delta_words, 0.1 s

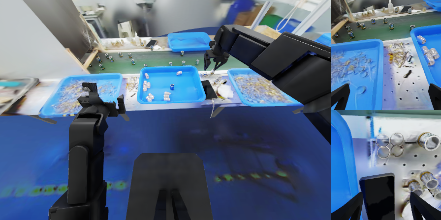R 267 353 491, 0 100 1, 100 0 7, 59. L -239 313 249, -9 32 94, 99 13 5, 99. Base. Camera 442, 0 87 50, 100 0 0

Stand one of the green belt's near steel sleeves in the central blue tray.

R right 0 open 1 L right 0 B510501500
